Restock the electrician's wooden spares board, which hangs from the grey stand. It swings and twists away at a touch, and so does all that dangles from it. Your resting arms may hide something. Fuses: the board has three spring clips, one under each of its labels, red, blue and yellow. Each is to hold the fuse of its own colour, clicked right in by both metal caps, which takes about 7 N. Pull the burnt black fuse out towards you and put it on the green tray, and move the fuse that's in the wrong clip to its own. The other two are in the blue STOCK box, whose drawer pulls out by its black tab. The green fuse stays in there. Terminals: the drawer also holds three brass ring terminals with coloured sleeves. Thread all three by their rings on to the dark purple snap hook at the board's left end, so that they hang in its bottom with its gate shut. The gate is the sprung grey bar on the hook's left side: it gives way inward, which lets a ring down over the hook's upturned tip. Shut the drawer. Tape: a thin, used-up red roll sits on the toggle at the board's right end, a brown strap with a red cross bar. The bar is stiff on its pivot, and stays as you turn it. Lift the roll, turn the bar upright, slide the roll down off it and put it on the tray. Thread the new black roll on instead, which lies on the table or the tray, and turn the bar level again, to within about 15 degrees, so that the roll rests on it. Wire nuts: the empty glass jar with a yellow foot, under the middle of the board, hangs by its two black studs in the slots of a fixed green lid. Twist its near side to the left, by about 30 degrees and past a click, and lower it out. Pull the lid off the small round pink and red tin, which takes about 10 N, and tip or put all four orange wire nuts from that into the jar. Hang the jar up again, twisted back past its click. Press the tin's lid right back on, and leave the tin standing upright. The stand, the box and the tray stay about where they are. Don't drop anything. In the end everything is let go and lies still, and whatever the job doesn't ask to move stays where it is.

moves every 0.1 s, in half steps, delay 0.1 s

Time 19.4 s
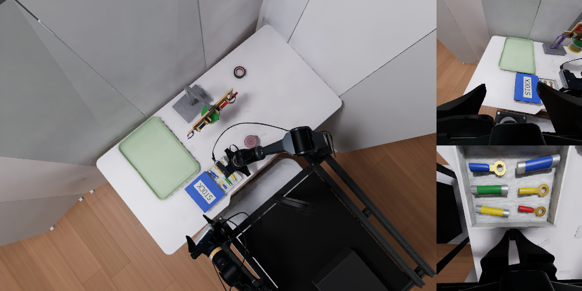C581 R519817275493600494434500575020 L476760211442561554563491577085

R503486503500502500531 L465456565528496490460
R503486503500500500511 L471460554525496493460
R505460504 L474460560528496490469
R505432504499502502500 L472460566526494488486
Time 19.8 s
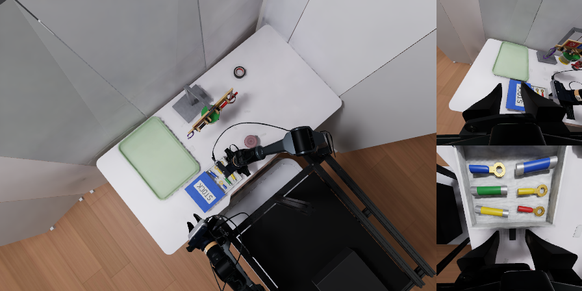C581 R519816275493600493434500575051 L471755220445558560561478576025

R505416507 L470458574529494485500
R511414521492506506500 L471460578529496485500
R521420534488510508500 L477464581530498484500
R527424545485512508500 L477468581530498484500
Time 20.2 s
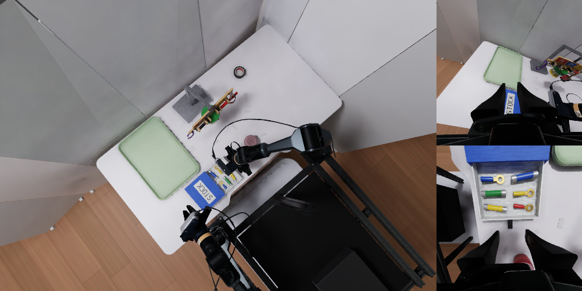C581 R519802278488599490437500577051 L466750232448554566556464574022

R528450532489508504500 L486474559523498489500
R525450530489508506500 L488476559522498487500
R525442532486510509500 L492478564524500484500
R524430537485510511500 L489478576526500483500
